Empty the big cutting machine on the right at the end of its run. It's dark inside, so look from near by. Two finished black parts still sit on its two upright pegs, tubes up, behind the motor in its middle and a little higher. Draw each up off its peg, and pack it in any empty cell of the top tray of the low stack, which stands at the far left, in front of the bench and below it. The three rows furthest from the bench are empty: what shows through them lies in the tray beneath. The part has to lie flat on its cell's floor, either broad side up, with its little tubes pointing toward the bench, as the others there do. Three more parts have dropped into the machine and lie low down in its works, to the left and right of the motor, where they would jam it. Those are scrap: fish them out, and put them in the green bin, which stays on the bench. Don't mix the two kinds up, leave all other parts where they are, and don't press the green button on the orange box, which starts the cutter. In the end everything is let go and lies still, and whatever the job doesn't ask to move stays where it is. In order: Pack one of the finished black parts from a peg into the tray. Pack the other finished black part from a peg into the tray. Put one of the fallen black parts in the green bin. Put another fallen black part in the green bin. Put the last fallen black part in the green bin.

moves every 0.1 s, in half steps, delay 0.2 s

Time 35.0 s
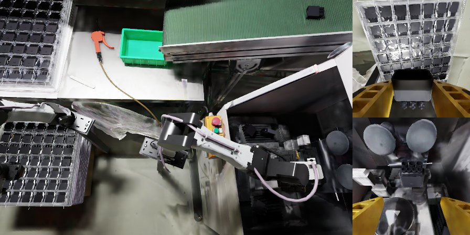C571 R628677264588546506505502400080 L346757266487599505401487507050

R515484500 L519572442493496490490
R508494500 L520558456495496491490
R504500499 L520558458495498491490
L519562454494496494490
L524578450493496492490
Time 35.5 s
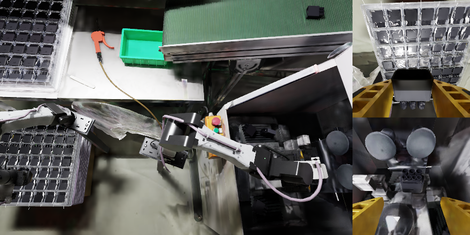C571 R630675264589545506505501400080 L349770261494600504400493504050

L524562463495496491490
L523564466496498493490
L520568462494498495490
L521578460496498495490
L523566472498498494490
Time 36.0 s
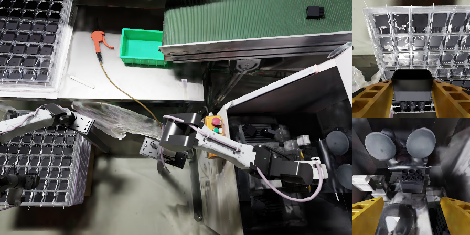C571 R630675264589545505505501400080 L352783256498600502400498502050

L517558474
L513548473
L511548474497500497490
L512542479
L510538478
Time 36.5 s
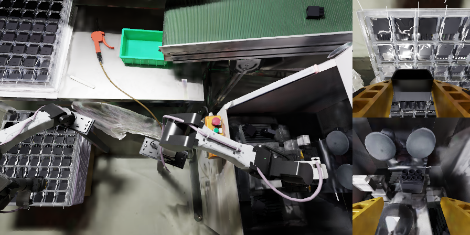C571 R630675264589545505505501400080 L355795254500600502400500501050

L510530478
L508528479
L509526481
L509528481
L509528482
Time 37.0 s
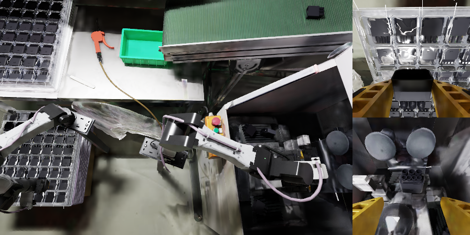C571 R630675264589545505505501400080 L356800253501600502400501501050

L509522482
L509516482
L507512483
L507510483
L507510483
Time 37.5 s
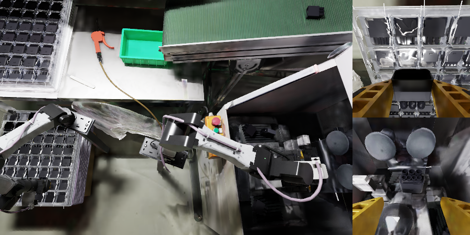C571 R630675264589545505505501400080 L356803253501600503400501501050

L507512483
L507508487
L505506494
hold
hold
hold
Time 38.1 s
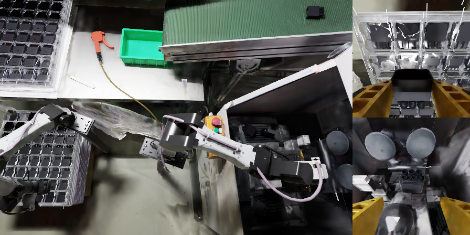C571 R630675264589545505505501400080 L357804251501600501400501501050

hold
R521510506 L504512499
R537518511 L508524500
R533522511 L509522501
R526524504 L512526505502502499490
R524514497 L509526501
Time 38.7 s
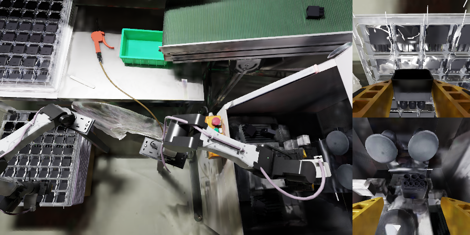C571 R634676266590544507507501400080 L358807250501600501400501500050

R520506496 L506520500
R517510495 L506518505
R515508495 L500514500502502499490
R517510495 L500514500
R510508497 L501508502
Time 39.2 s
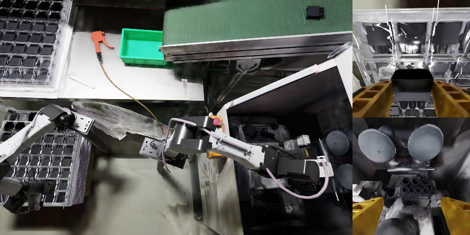C571 R638679266589544506506501400080 L359812250501600501400501501050

R510508497 L502508506
R511506496 L501508504
R516508497 L501510502
R513510496 L501510502
R508508498 L501506502
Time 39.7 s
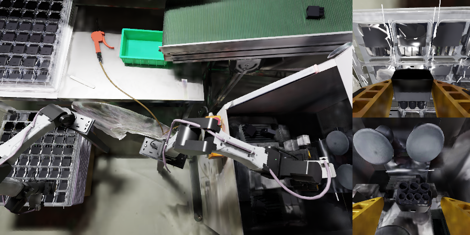C571 R641680265590544506506501400080 L359814250502600502400502502050

R503504497
hold
hold
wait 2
R502502499500502500460 L501504502
R500502500500502500460 L501508502
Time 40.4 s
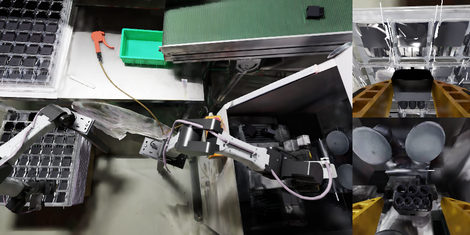C571 R642681265589544506506501400080 L360815250502600502400502502050

R500502500500500500460 L501512504
R500502500500500500460 L501512504502500499490
R500502500500500500460 L501510502
R498502501500500500460 L497510499
L500510500
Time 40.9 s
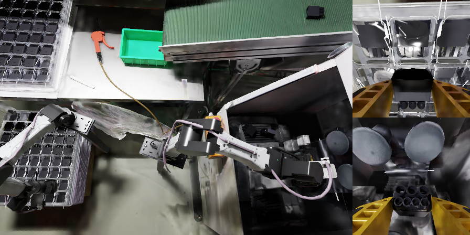C571 R643681265590544505505501400050 L360817251502600502400502502050

L501510502
L501510502
L497512499
L497508499
hold
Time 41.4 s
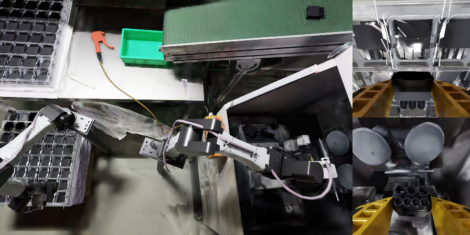C571 R643681265590544505505501400050 L360819251502600502400502502050

hold
hold
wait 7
L500500500502500499514
L500500500502500499514
L501500502502500499512
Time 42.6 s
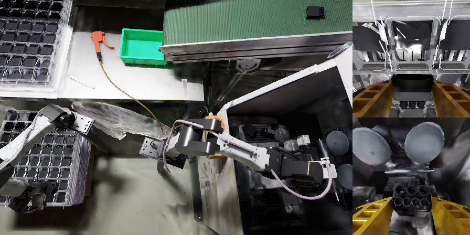C571 R643681265590544505505501400050 L360819251502600502400502502050

L501500504
L502500506
L501500504
R500486500 L499470503
R500472500 L498440501
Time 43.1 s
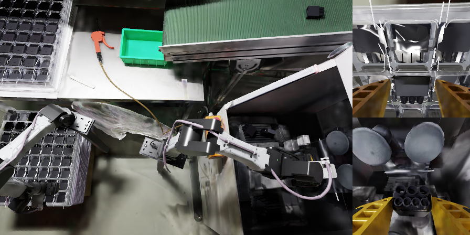C571 R643681265590544505505501400050 L359819250502600502400502502062

R500456500 L494412495
R504454499 L482410476493500504500
R505440496 L470402465488502510500
R505432496 L470400478492502509500
R507420496500500492490 L472394490494502508500
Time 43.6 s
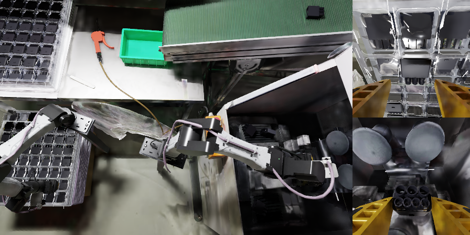C571 R642680265588547505505502400050 L361811252504600505400504502062

R507424496499500490490 L471414486492502509500
R505422496499500490490 L463414489493502511505
R501422496499498490490 L458410500495504512505
R499416496499498490490 L452398507496504514500
R499426496499498490490 L453414498494504514500
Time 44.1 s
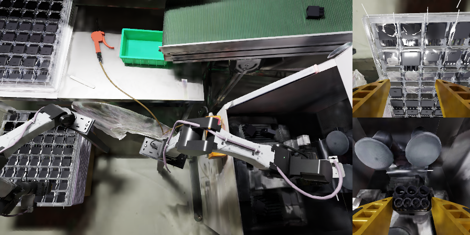C571 R642674265587548505504502400050 L359797251502600504400502502065

R482430497498498488490 L454414502494502514500
R463432495498498486490 L459412515498502513500
R444428496498498486490 L457400522498502513500
R449438497498498488490 L457416509494502514500
R448456502500494492490 L458416513495502516507
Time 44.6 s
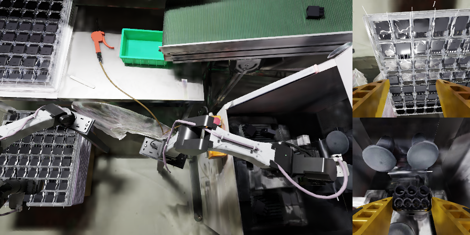C571 R639668266588548505504502400050 L353783253497600505400497505066

R444474509498488494490 L467414527498502513507
R436480516499486496490 L465404536500502515500
R450472514498486492490 L463418522497502516500
R455472529495480489490 L467420527497502516500
R455482543495472489490 L475418539500502515500
